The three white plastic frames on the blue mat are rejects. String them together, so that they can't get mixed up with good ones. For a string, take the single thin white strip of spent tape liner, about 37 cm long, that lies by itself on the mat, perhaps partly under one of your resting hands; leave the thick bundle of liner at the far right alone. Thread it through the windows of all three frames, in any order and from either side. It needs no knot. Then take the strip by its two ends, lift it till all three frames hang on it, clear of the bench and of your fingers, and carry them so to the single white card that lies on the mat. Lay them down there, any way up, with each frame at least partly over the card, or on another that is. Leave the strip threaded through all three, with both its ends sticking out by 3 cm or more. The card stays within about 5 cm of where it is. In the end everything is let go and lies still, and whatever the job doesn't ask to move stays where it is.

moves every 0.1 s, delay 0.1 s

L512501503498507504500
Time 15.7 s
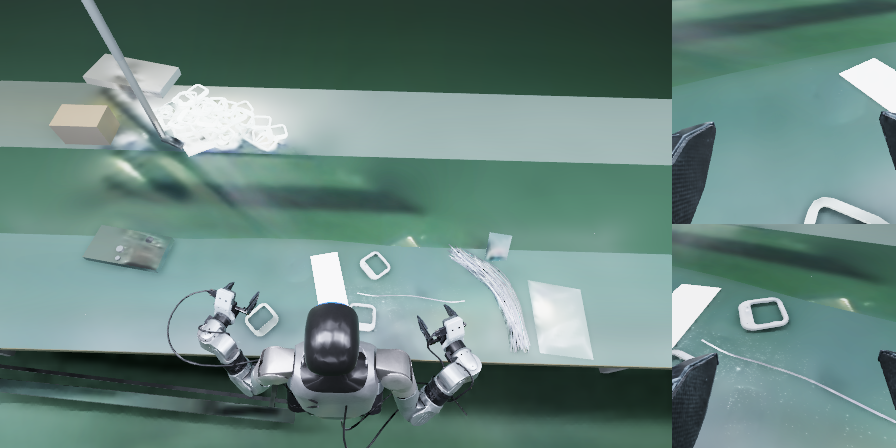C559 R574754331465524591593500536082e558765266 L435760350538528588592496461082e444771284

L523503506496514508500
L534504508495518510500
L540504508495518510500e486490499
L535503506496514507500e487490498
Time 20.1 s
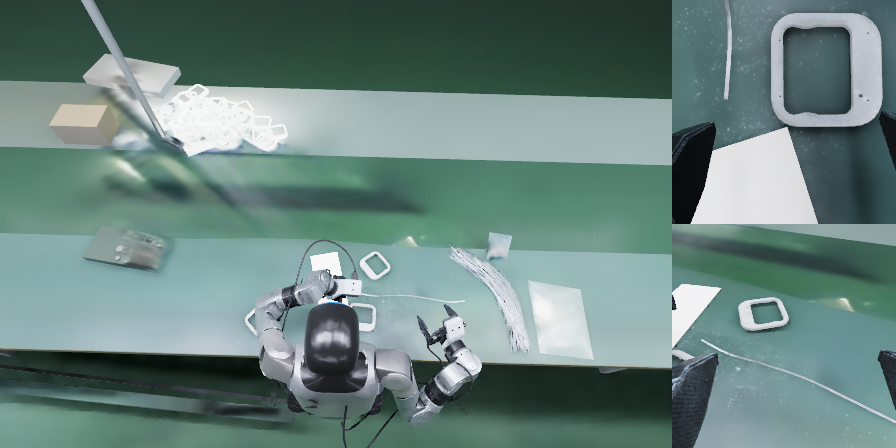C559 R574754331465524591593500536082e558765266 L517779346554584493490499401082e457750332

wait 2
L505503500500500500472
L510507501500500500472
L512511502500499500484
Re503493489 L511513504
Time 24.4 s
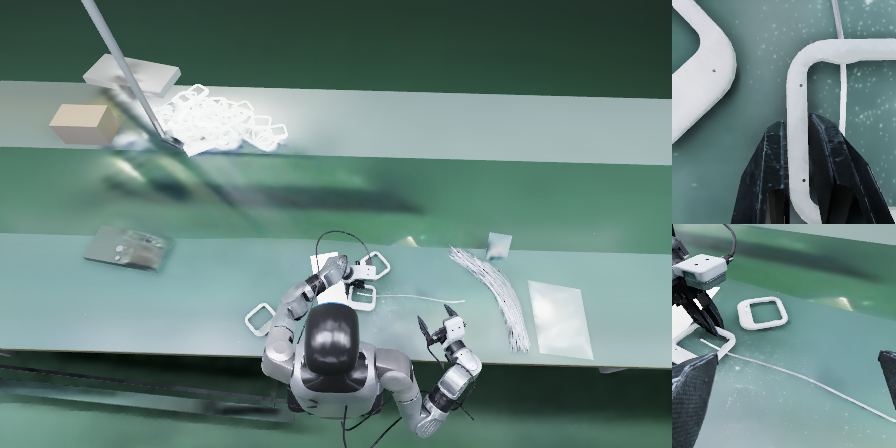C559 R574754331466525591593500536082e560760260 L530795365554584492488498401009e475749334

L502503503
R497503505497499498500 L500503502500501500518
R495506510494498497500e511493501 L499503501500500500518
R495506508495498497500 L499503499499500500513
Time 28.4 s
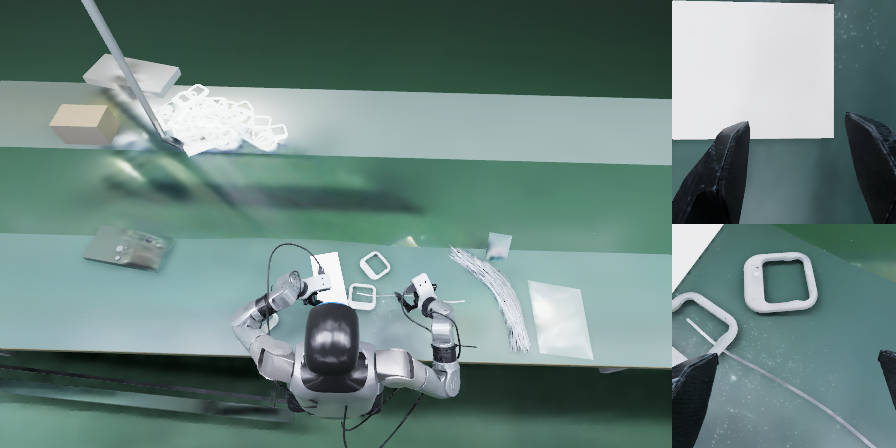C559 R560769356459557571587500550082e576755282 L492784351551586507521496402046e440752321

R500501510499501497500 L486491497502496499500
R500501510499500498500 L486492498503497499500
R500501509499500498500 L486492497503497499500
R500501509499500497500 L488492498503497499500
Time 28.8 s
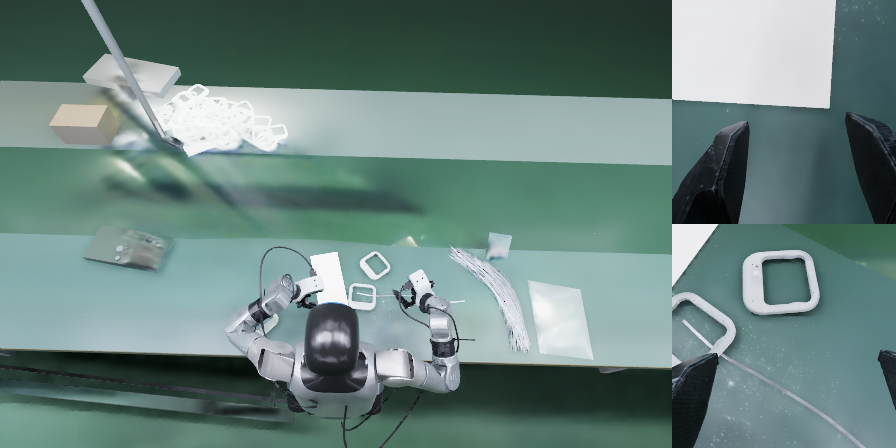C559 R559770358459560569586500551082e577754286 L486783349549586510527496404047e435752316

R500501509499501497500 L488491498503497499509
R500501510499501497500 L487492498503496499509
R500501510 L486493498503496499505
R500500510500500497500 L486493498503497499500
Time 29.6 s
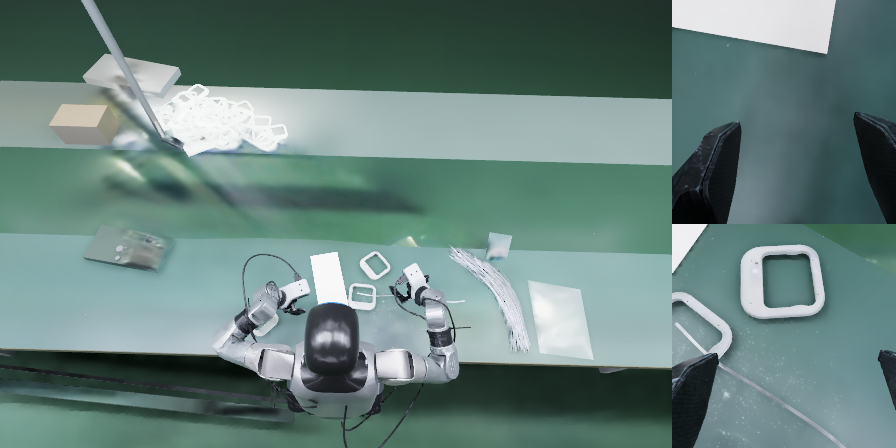C559 R557773363460565565585500553082e577753292 L476782345548586515536496407055e429751307

R501500510500500497500 L487492499503497500510
R500499510 L486493498503497500510
R500498511500500497500 L485493497503497500505
R500499511 L485492498503497500500
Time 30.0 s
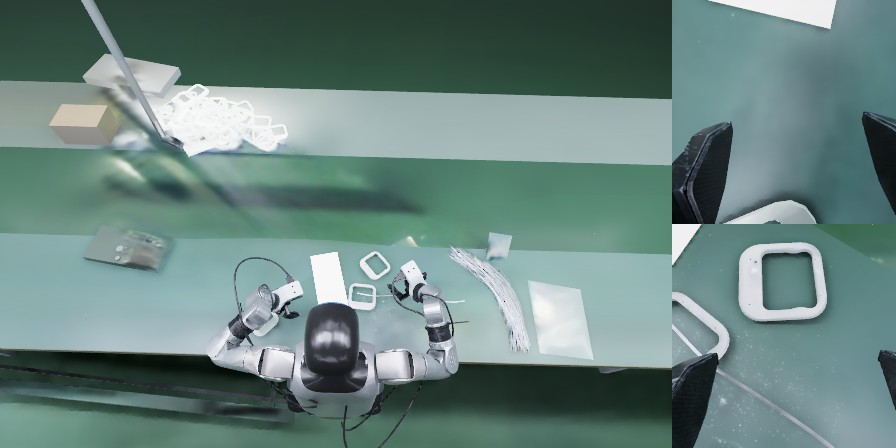C559 R556774365460567563584500554082e577753295 L471782343547586517541496409064e427750302

R499499511499500498500 L485492499503497500500
R500499511500500497500 L485493499503497500500e493489483
R499499511500500497500 L484493498504497500500e493489482
R500499510 L486493499504497500500
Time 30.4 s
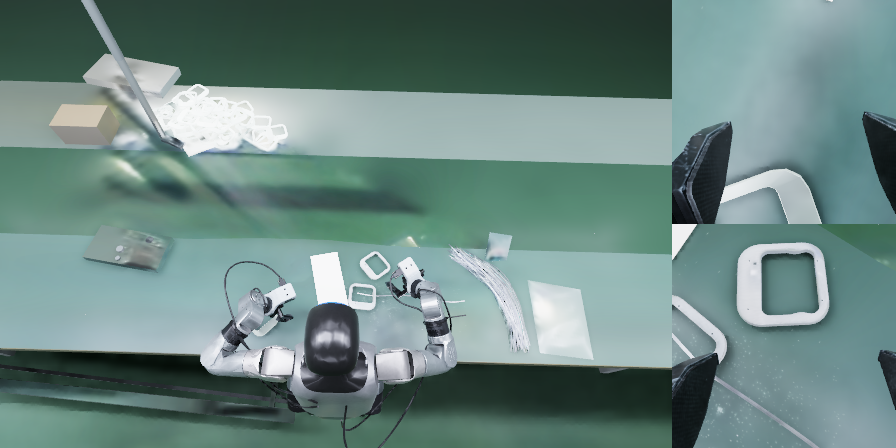C559 R554776367460570560584501555082e577752299 L465781340546587518545495411065e425748295

R501497511500500497500 L486493501504497500509
R500497510 L485492501503497501509
R500497510500500498500 L483494499503496501505
R500498510500500498500 L482494499503496501500
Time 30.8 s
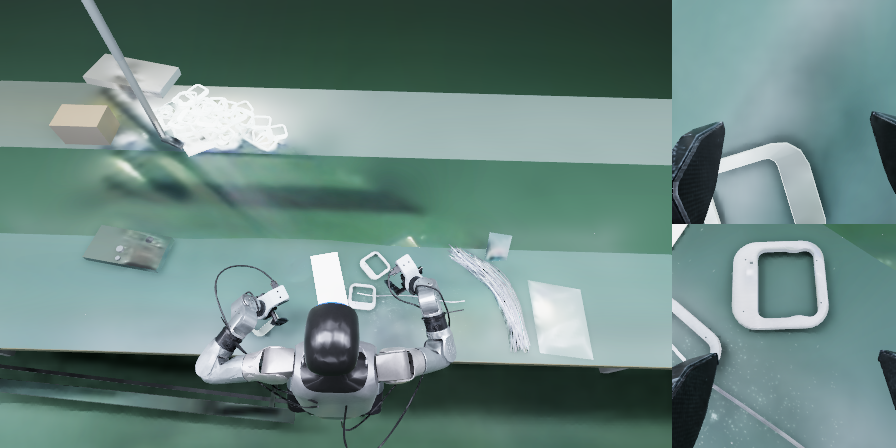C559 R554777369461571558584500555082e576751301 L461780338546586521549495413073e423746290

R499497510 L481493500504496501500
R499497510500500498500 L482493501504496501500
R499496510500500498500 L482494500504496501500
R499496510500500498500 L483494501503496502500
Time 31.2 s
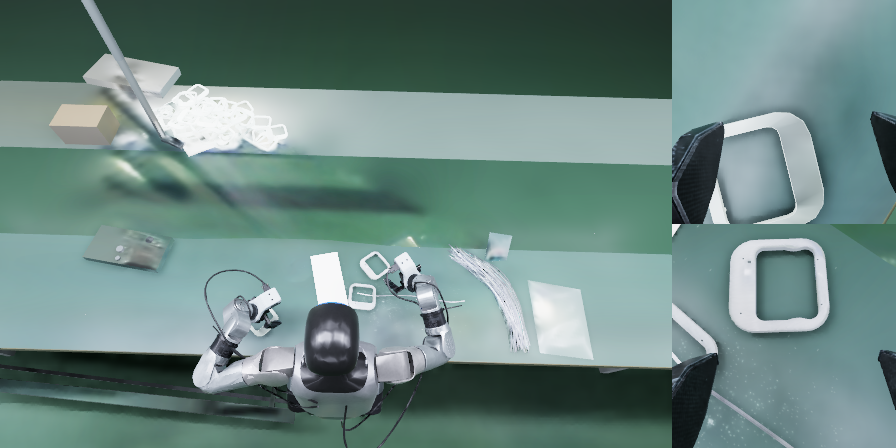C559 R553778371461574556583501556082e576750304 L454780336545586524554495416073e423745283

R499497509500500497500 L482494500503496502509
R499496510 L482494499503496502509
R499496510501499498500 L482495498503496502505
R499496509501499498500 L483495499503496502500
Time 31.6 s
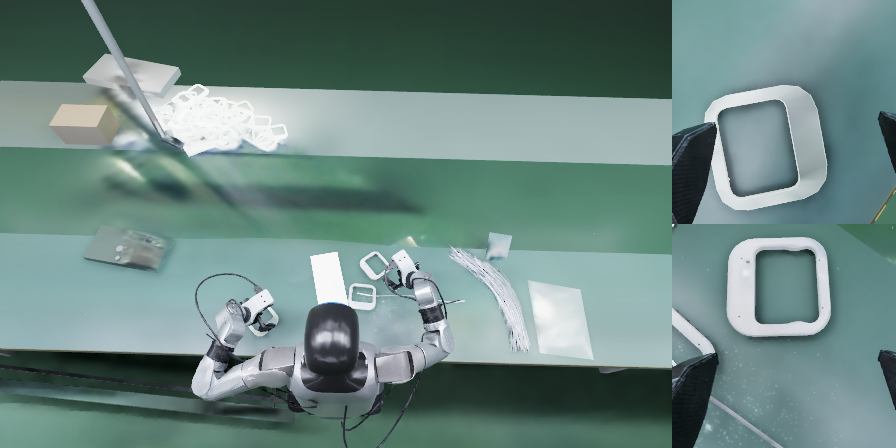C559 R553779372462576553583501556082e575750307 L449779334543586526558496419081e424745279

R499495509 L484495500503497502500
R500494509501500498500 L484496500502497502500e500492491
R500493510 L486496499502497502500e499491492
R499493509501499498500 L488496499502498501500
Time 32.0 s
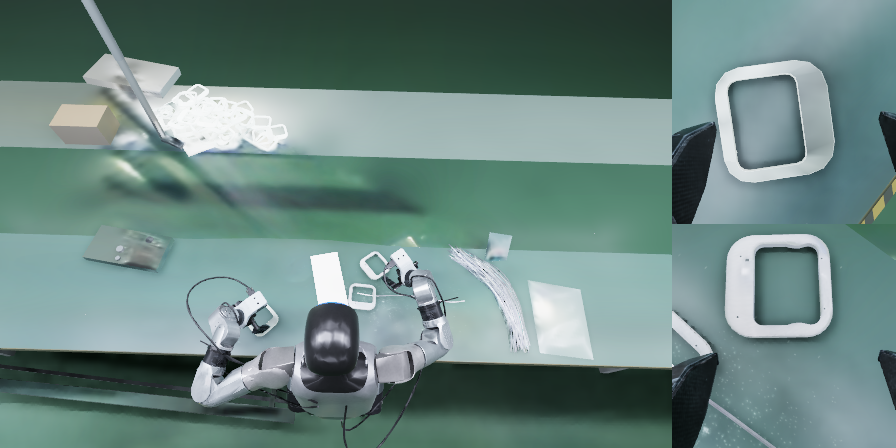C559 R552780373463577551582502557082e575749308 L445779333541587528561496421081e424744276

R500494508 L490495501503498501500
R500494508 L491496501
R501493509502500498500 L491496500502498501500
R500492509 L491496500501497501500
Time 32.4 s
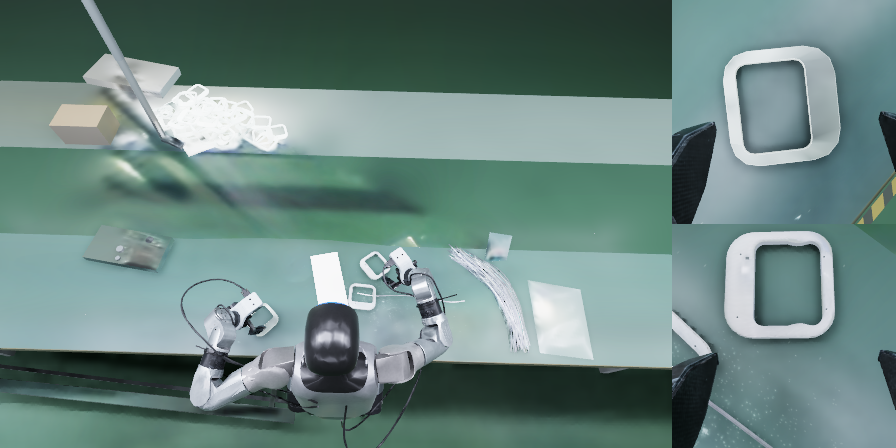C559 R552781374463579549582502558082e574748310 L442779332540587530564497423081e424743274

R499492509 L491496500501497501500
R500492508502500498500 L491497500501497502500
R499491509 L491498499501497502500
R500492508501499498500 L491497499502497502500e500493494
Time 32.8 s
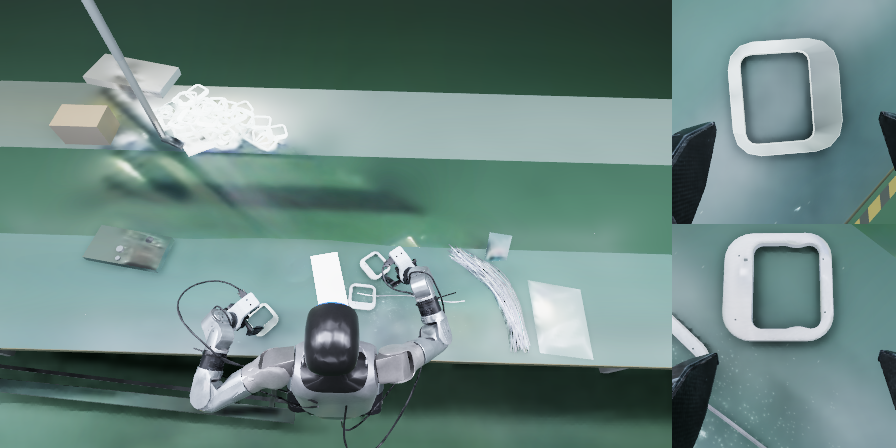C559 R551781374463580548581502558082e574748311 L440778332539587531566497425081e425743273

R501493508 L491497500502497501500e500492495
R500493508 L493496501502498501500
R500492508502500498500 L494495502502498501500
R499491509 L493496501
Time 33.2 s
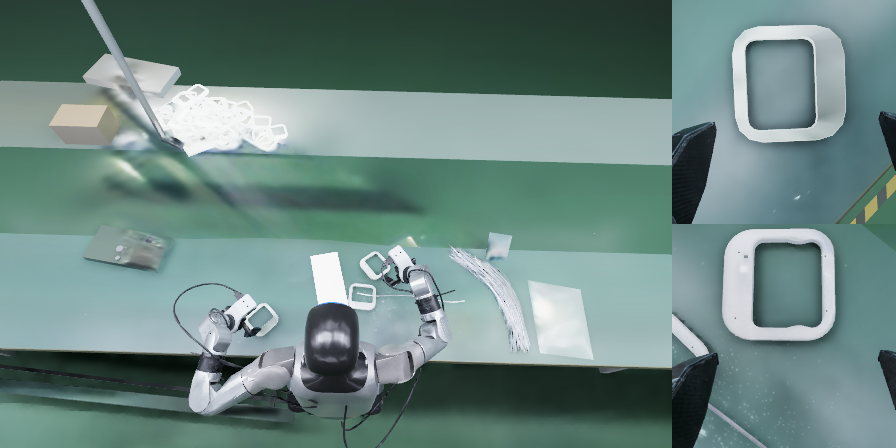C559 R551781374464581546581503559082e574747312 L438779331537587532569497427081e425741271

R499492508 L493496500501498501500
R500493508502500498500 L493497500501497501500
R499492508 L495497500
R500491508 L496497501
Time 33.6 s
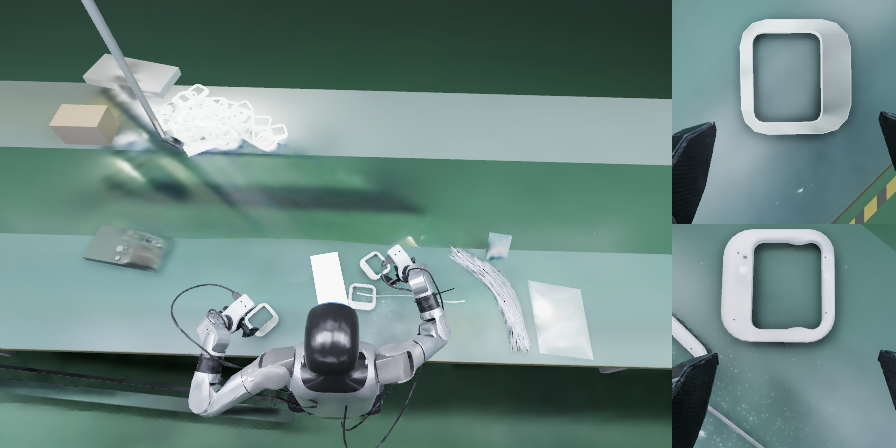C559 R551782375464582545581503559082e573746313 L436778330536587533571498429081e425741270

R500491507 L497497501
R500491507503500500500 L498497501
R500493506 L498497502
R500495504 L498497502
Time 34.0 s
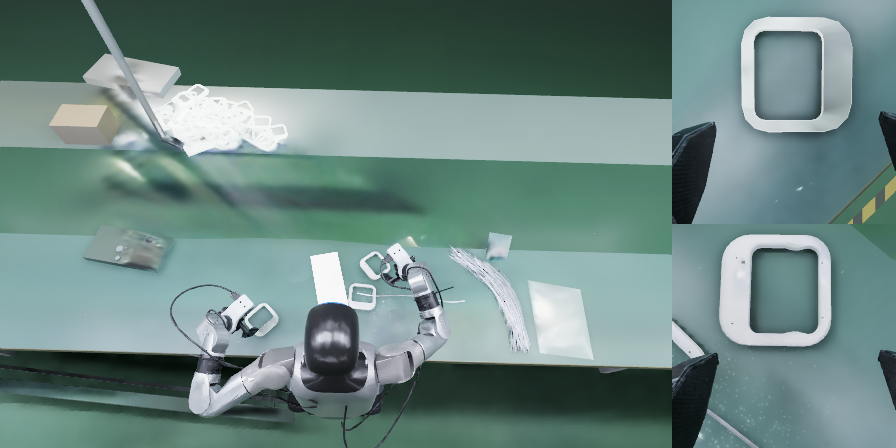C559 R551780376465582546580502559082e573746314 L436778330536587534571498430081e425741270

R500496503 L498498501
R500498501
hold
hold
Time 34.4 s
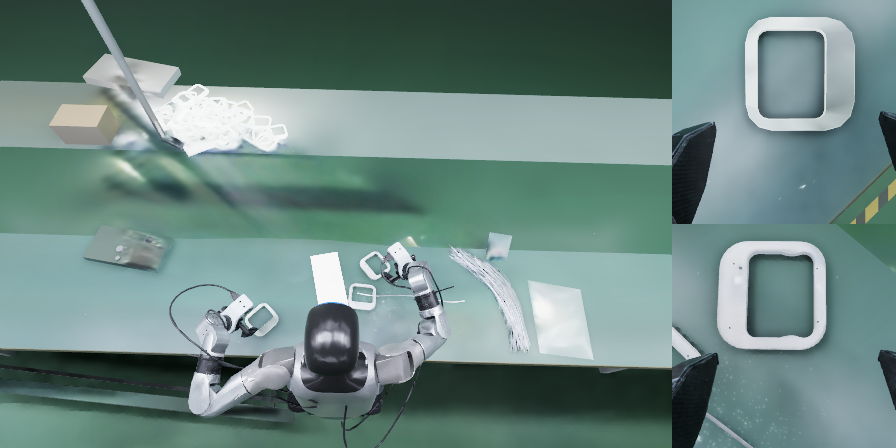C559 R551780377465581547581501559082e573746314 L435778331535587534571499430081e425741270

hold
hold
R498503505500500500472 L501504505500500500473
R497506510500500500472 L501507509500500500473
R497510513500500499485 L502511511500500500485
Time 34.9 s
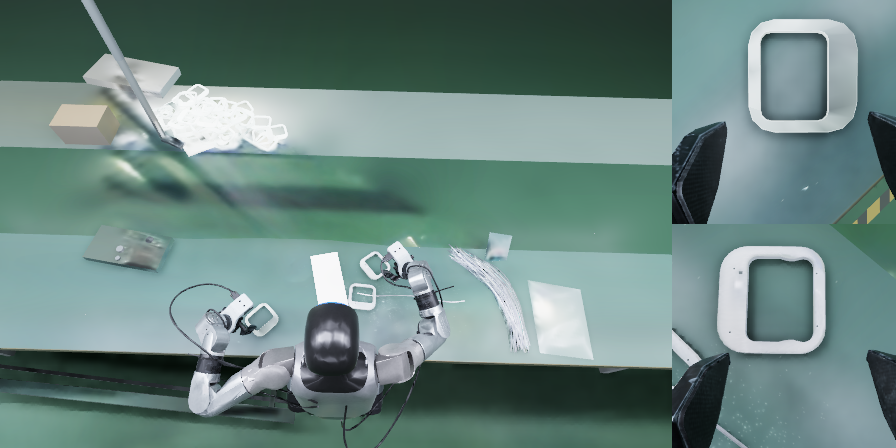C559 R551779378464581547580501559063e572746315 L435778332535587535571499429064e425741271

R498512512 L501512511
R498512512 L502512511
R499509508 L501509507
R499510507499501499477 L502510505499500499477
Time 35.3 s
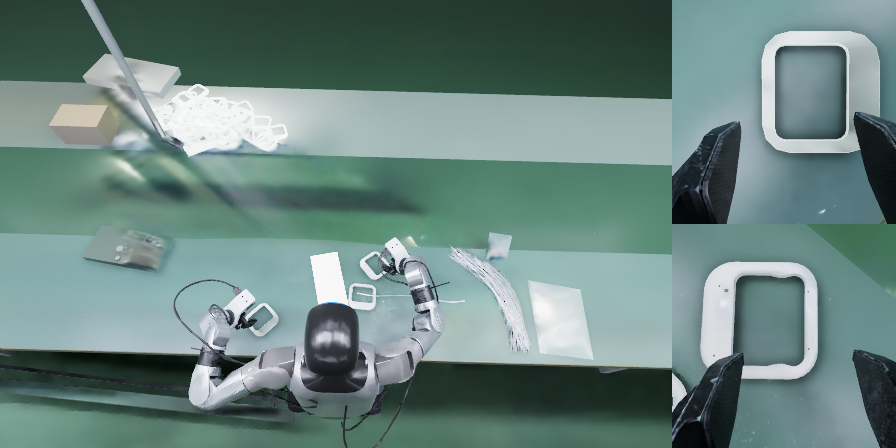C559 R550782383465581548581500559055e569746318 L436781336535587535571500430055e424742275

R498511508499501499477 L502512507499500499477
R497513510499500499488 L502513509499500500488
R498514511 L501515509
R498515510 L501515508
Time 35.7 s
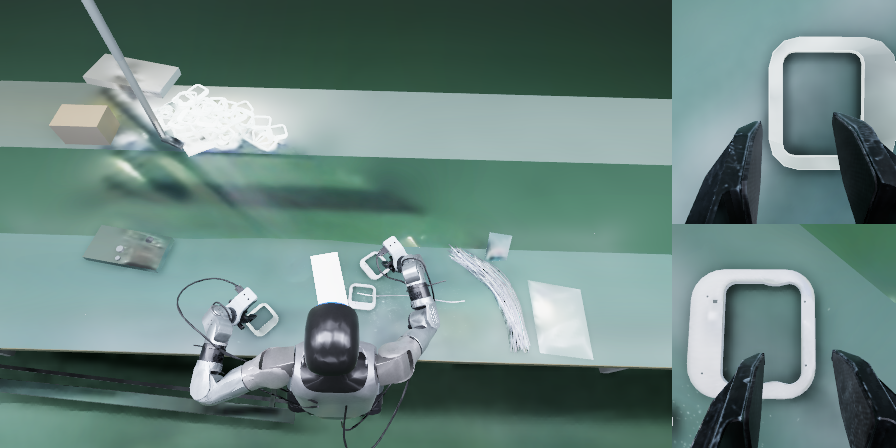C559 R549786386465581547581501559033e566746321 L436785339535587535571499430033e424743278

R498515510 L501515509
R499511507 L501511506
R500512505 L500512504
R500515504 L499514503
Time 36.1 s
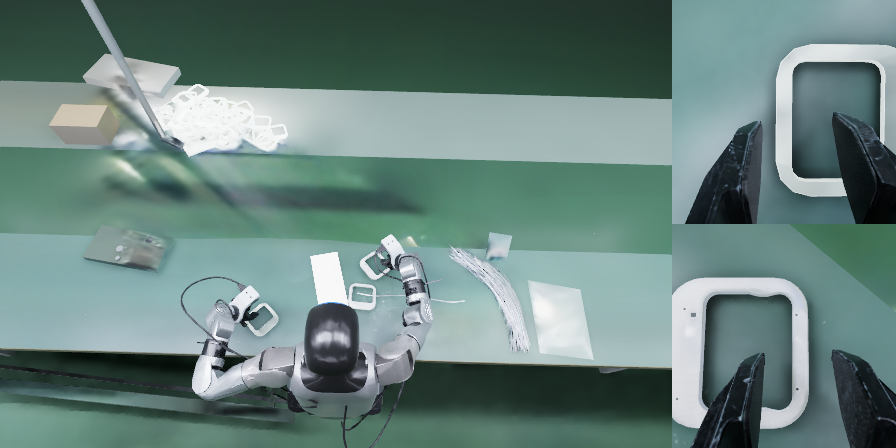C559 R548790389465581547581501558033e562746324 L437790341536587533571497430033e424745281

R498517504500500500500 L500516505
R499514503 L500513504
R499510502 L500511502
R500508501 L500509501
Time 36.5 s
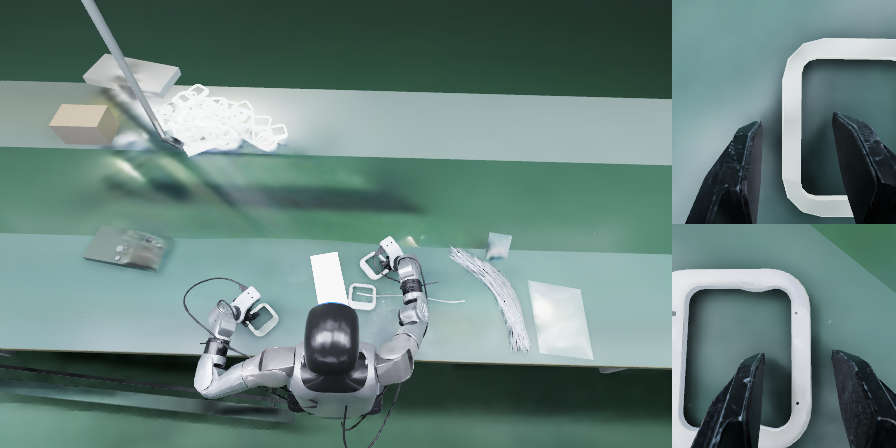C559 R548795390465581547582502558033e560747325 L437794342536587533571497430033e424747282

R499505501500499499467 L500506501501501501467
R499504499499499499467 L500504500500501501467
R498504497498499499482 L501503498499500500482
R498504497499499499492 L500503499499499500492
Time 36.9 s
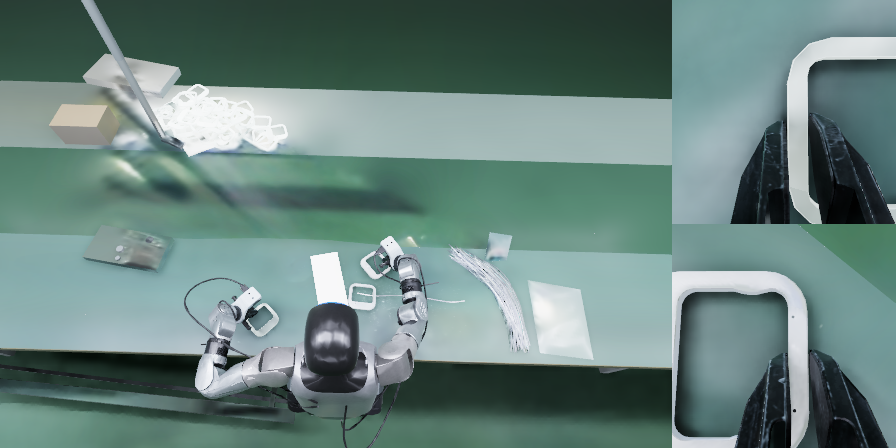C559 R549795391465580549582500558009e560747325 L437795343536587534570499429009e424748282

R498504497499499499492 L500503499499499500492
R498504497499499499492 L500503498499499500492
R497500496498497499492 L501498499499502501492
R497495495498494500492 L503492499499503501492
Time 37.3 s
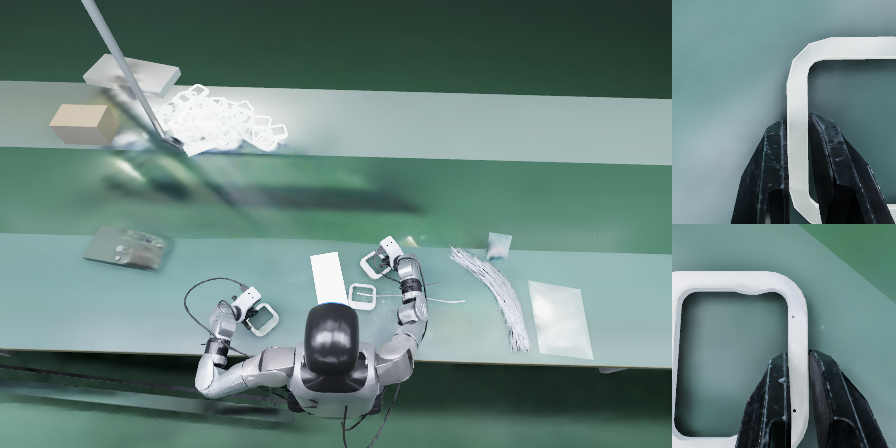C559 R548795391466580549581500558009e560747325 L437795343536587534571499429009e424747282

R497491495498492500492 L505487500499505500492
R498491498500494500492 L506486502501505500492
R498489500502494499492 L509486505502506500492
R496487499503493500492 L513486506502506499492
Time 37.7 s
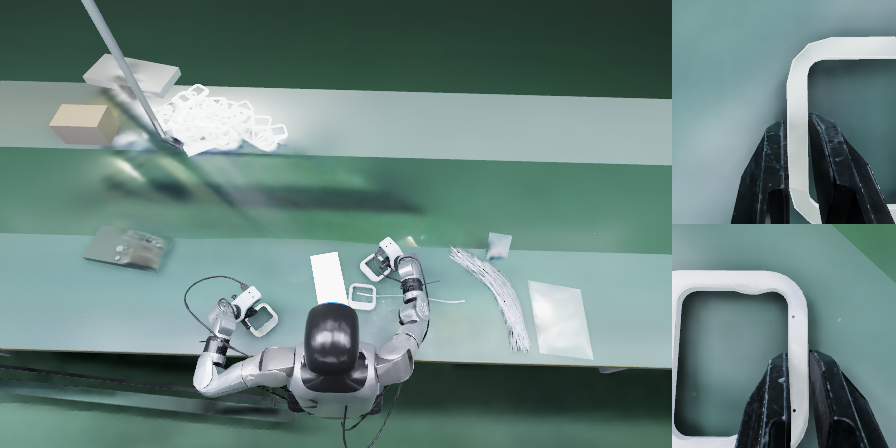C559 R547794389462582543576502564009e561746325 L438792343536588532568499427009e424746283

R496487496502492500492 L515486507501507499492
R495488495501492500492 L517487506501507499492
R494488495501492500492 L517488505501507499492
R495489495501492500492 L516489504500507499492
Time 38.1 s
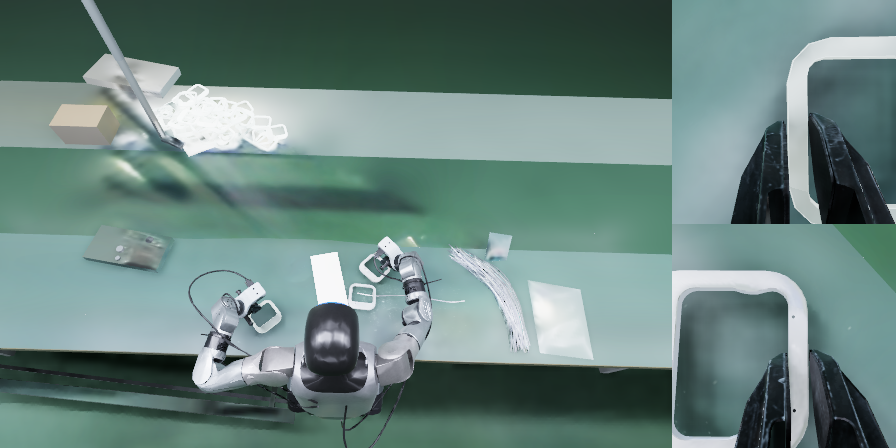C559 R545791387458582540571501571009e563746324 L441789345538587530564499423009e423745285

R495491494502493500492 L516490505500507500492
R494492492502493500492 L518492505500507500492
R493492492501493500492 L519493504500506499492
R492491492501493501492 L518494504500506499492
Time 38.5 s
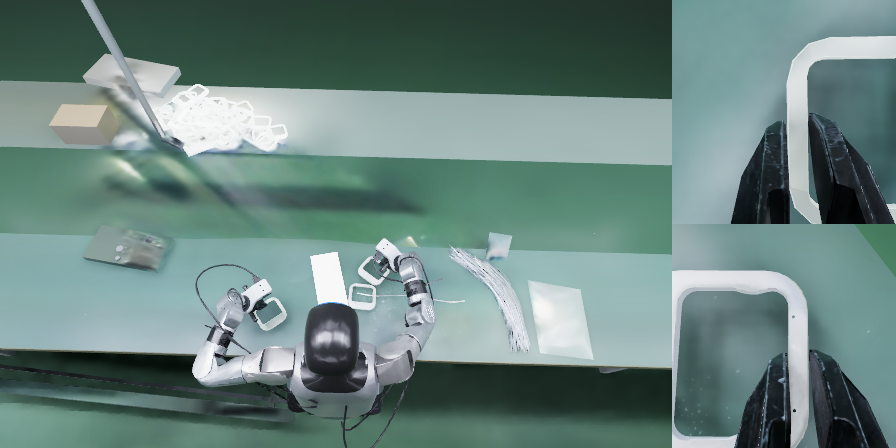C559 R543789384455582536564501577009e565746323 L447786346540587528558499419009e423744289

R493492492501493501492 L518494505500506500492
R493492491502493501492 L518494505500506500492
R492492492502494501492 L516494504500506500492
R491492492501494501492 L516496504500506500492
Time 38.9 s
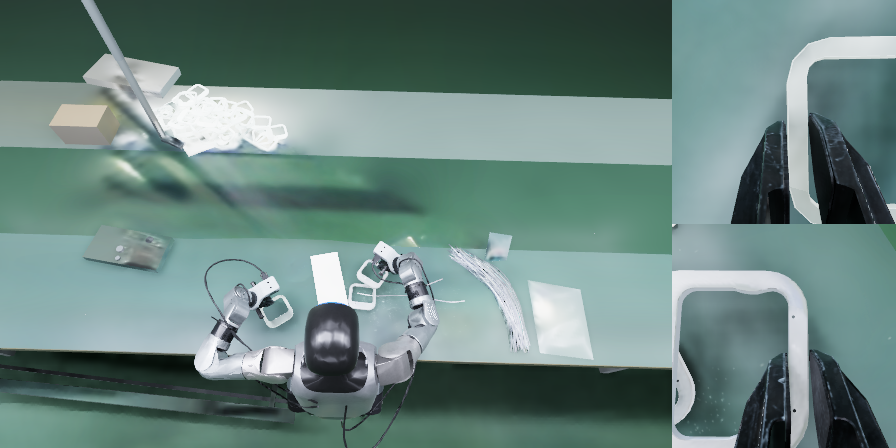C559 R541788381453582533558500582009e566746321 L453785348542587525553498415009e423744293

R491493492501493502492 L517496504500506500492
R492494491501493502492 L518496504500506500492
R492495490501493502492 L518497504500506500492
R491494490501493501492 L518497505501506500492
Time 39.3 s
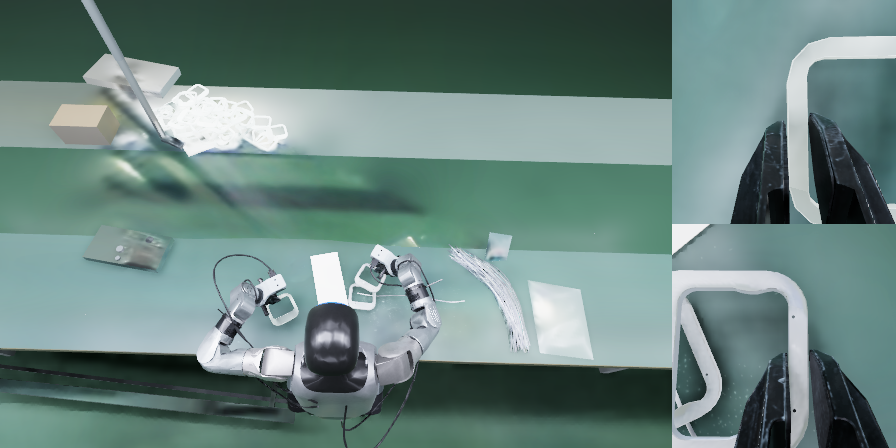C559 R538787377450582528551501586009e568746320 L458783350543587522548498412009e424744298

R491494490501493501492 L518497505500506500492
R492494492501494501492 L516497504500505500492
R493495492501494502492 L515498505501505500492
R494495493501494502492 L515498505501506500492
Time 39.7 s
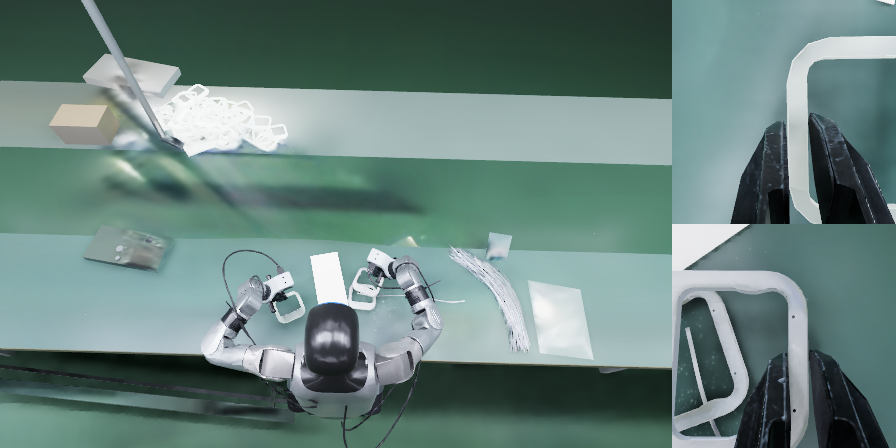C559 R535787374448582524543501590009e569746318 L464783351545587519543498410009e425745303

R494496493502493502492 L516497506501506500492
R494495494502493501492 L514497506501505501492
R494496494501494501492 L512498505501504501492
R496496495501495501492 L511498505501504500492
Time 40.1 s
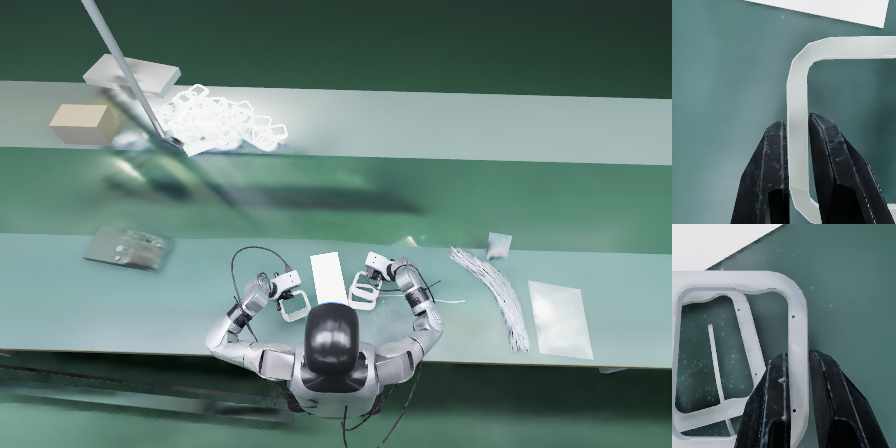C559 R533787371446582520536501593009e569746318 L469783353546587517538498407009e427746307

R496496497501496501492 L510497505501504500492
R497496497502496501492 L509497506501504500492
R497496497502496501492 L508496505501503500492
R497495498502496501492 L508497505501503500492
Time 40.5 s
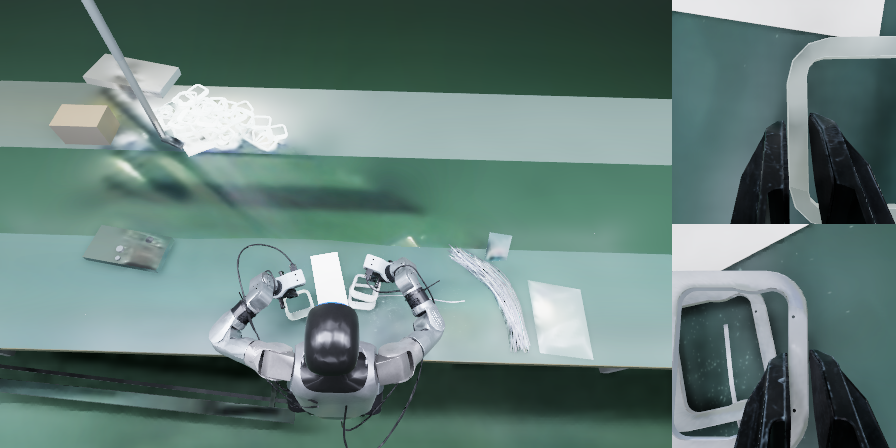C559 R532787368445582517531501595009e570746317 L472783354547587514534497406009e429746310

R498496499501496501492 L508496505502503500492
R499496499501496501492 L507496505502504500492
R499496500501497501492 L506496505502504500492
R500496501502497501492 L506496505502504500492
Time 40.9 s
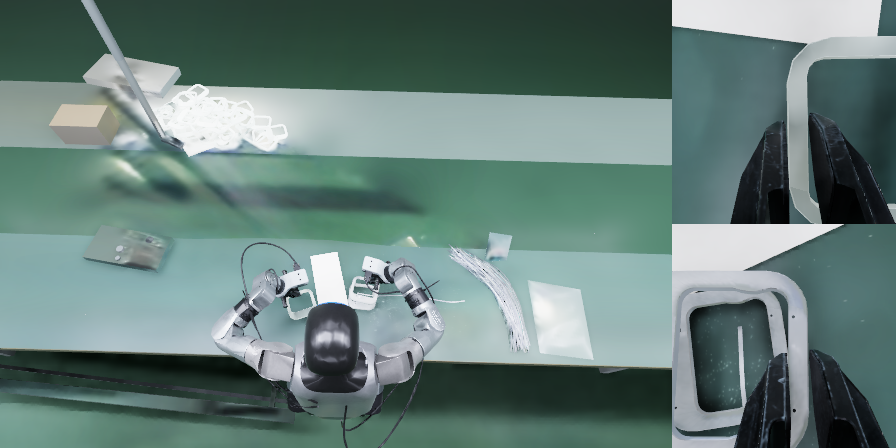C559 R530786367443581513525502597009e570746317 L475783354547587512531497405009e430746313

R500496501502497501492 L507496505502504500492
R500496501502497501492 L507495505502504500492
R501497501501497500492 L507495505502504500492
R501496501502497500492 L507495505502504500492
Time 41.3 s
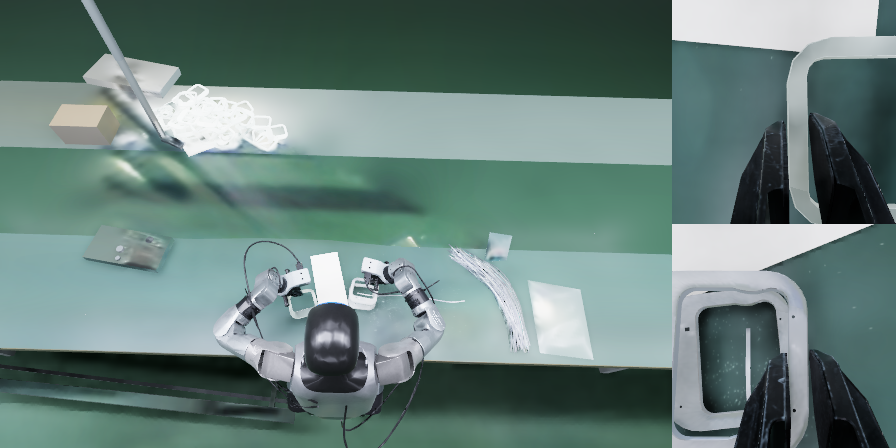C559 R529786366442581511521502598009e570746317 L476783355547587511528497404009e431746314

R500496501502497500492 L507496505502503500492
R499496501502497501492 L507495506503503500492
R499496500502497501492 L507495505503504500492
R500496502 L505495505502503500492
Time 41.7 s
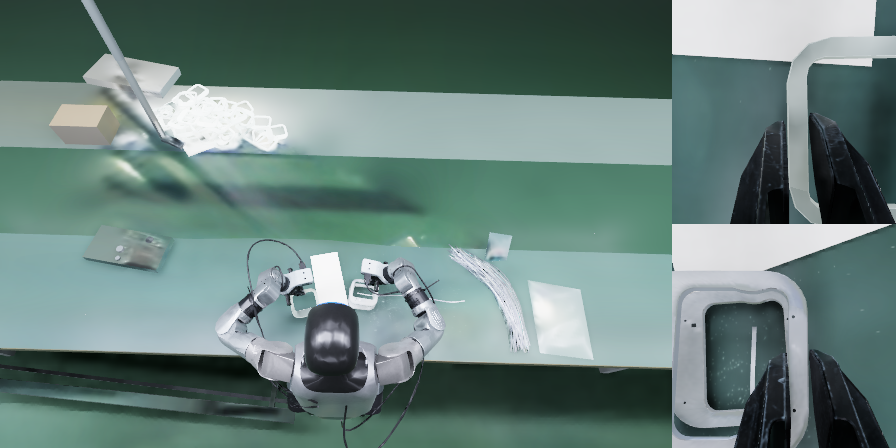C559 R529786365442581508517502599009e570746317 L478783355548587509525497403009e432746315

R501496503 L504495504502502500492
R501497503 L503495504
R501497503 L502495504503501499492
R502497503 L502495504503502499492
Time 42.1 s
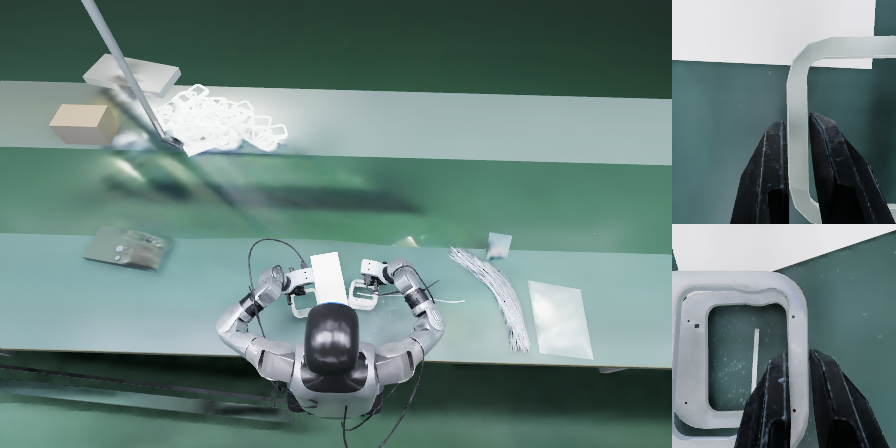C559 R529786365442581508515502599009e570746317 L479783356547588508524496403009e432746316

R501497503 L503494504503502499492
R501497503 L502495504
R501498502 L501497502
hold
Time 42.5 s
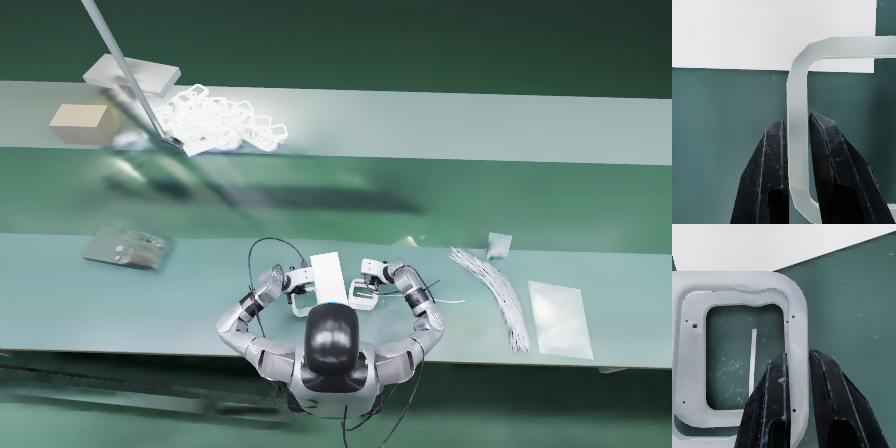C559 R529786365442581509516501599009e570746317 L479782356548587510523498403009e432746316

hold
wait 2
R498506500
R496511501
R496514501
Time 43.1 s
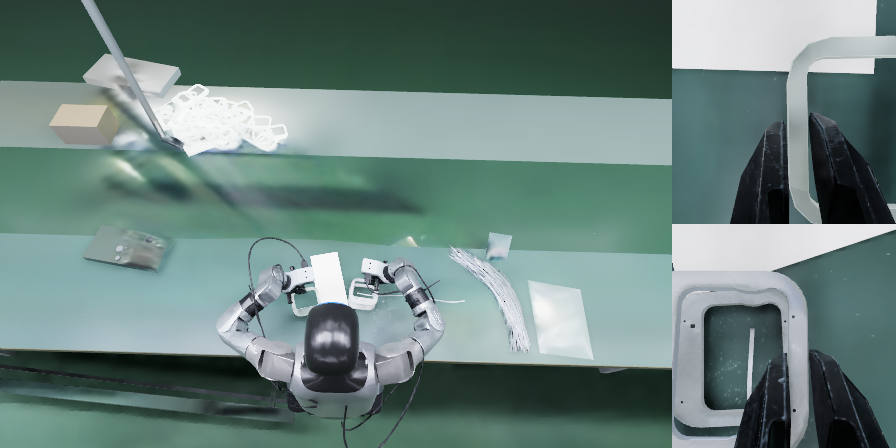C559 R528786366441580510516500599009e569747317 L479782357548587510523499403009e432746316

R497516499
R498518498
R498515498
R499512498
